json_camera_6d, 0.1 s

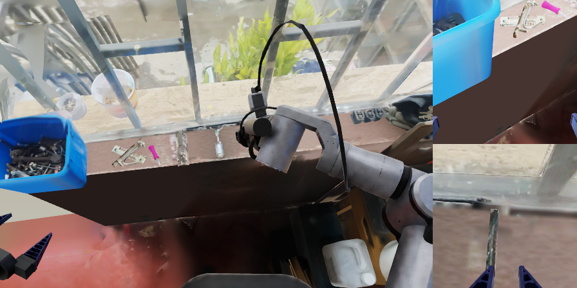R 109 -31 879, -9 -13 99, 98 -17 7, 21. L -403 176 660, 32 -45 83, 92 36 -16, 103. Camera 850, -2 -39 -92
{"right": {"position": [0.109, -0.031, 0.879], "rotation": [-0.162, -0.976, -0.143, 0.982, -0.174, 0.072], "gripper": 0.021}, "left": {"position": [-0.403, 0.176, 0.660], "rotation": [0.227, -0.816, -0.532, 0.920, 0.358, -0.157], "gripper": 0.103}}

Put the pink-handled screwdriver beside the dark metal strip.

{"right": {"position": [0.146, -0.036, 0.842], "rotation": [-0.257, -0.944, -0.208, 0.949, -0.287, 0.131], "gripper": 0.022}, "left": {"position": [-0.403, 0.176, 0.660], "rotation": [0.227, -0.816, -0.532, 0.920, 0.358, -0.157], "gripper": 0.103}}
